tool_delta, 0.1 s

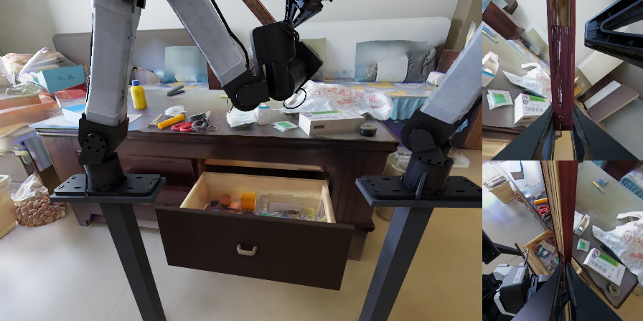R 110 -23 632, -41 74 53, 74 -6 66, 9. L 147 59 616, 43 -10 90, 57 -74 -35, 21. Camera 801, -1 45 89, 100 3 0

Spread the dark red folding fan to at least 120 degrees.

R495498516500496500499 L500500500500500500491
